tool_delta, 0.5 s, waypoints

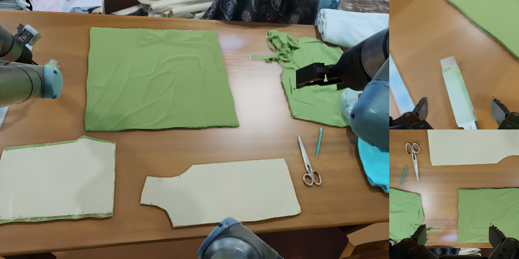R 321 439 412, -5 89 46, -99 0 -11, 88. L -379 796 671, 11 92 39, 83 13 -54, 87. Camera 847, 13 84 53, 99 -15 0

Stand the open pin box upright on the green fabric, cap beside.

L501502515501501465477
